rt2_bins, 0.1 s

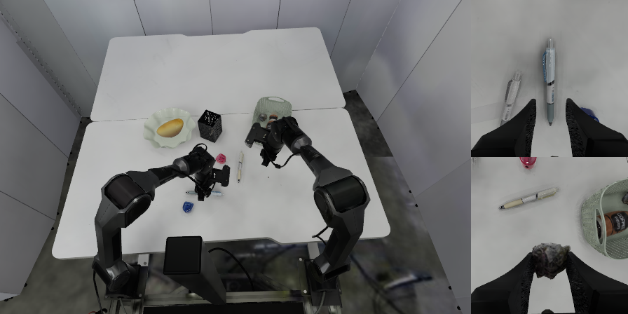R 382 -163 152, 25 11 -96, 89 -42 18, 36. L 293 68 53, 2 9 -100, -100 8 -1, 33. Camera -124 -49 963, 52 0 -86, -2 -100 -1

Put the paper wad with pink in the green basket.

0 140 127 129 129 124 129 255 128 128 128 128 128 128 172
